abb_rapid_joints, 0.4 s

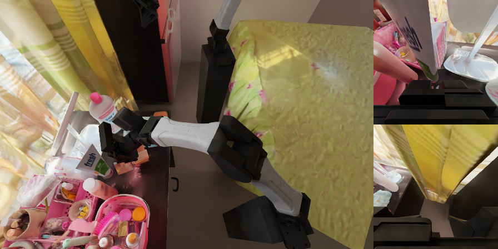R joints 0 73 72 -42 0 0, 335 -381 229, 73 1 -69, 1 -100 0, 74. L joints -38 139 107 -18 -40 -26, 508 109 27, 79 20 -58, 14 -98 -14, 2. Camera 323 366 714, -10 -46 -88, -98 21 0
T_ROB_R: MoveAbsJ [0.3,72.7,71.9,-42.4,-0.4,-0.3], vmax, fine, tool0;
T_ROB_R: g_MoveTo 74.0;
T_ROB_L: MoveAbsJ [-37.9,138.7,107.3,-17.8,-39.7,-26.4], vmax, fine, tool0;
T_ROB_L: g_MoveTo 1.8;

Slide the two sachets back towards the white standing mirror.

T_ROB_L: MoveAbsJ [-37.3,137.7,106.4,-16.4,-38.3,-26.2], vmax, fine, tool0;
T_ROB_L: g_MoveTo 0.0;
